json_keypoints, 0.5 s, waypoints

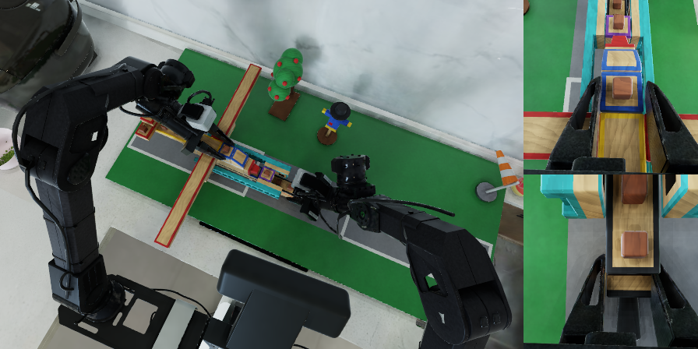R 359 -3 47, 5 70 -72, 100 -6 1, 31. L 369 179 161, -6 -85 -53, -100 5 3, 31. Camera 179 19 740, 27 10 -96, 35 -94 0
{"right": {"points": [353.4, -86.8, 132.8, 333.8, -1.6, 46.8, 384.7, -4.8, 47.1]}, "left": {"points": [376.8, 280.4, 224.2, 343.7, 180.1, 161.8, 394.6, 177.4, 160.0]}}

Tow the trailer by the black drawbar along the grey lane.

{"right": {"points": [352.8, -110.6, 134.1, 348.9, -26.5, 48.0, 368.9, -27.7, 48.2]}, "left": {"points": [399.0, 256.3, 223.5, 371.5, 155.2, 164.1, 391.0, 154.2, 160.2]}}
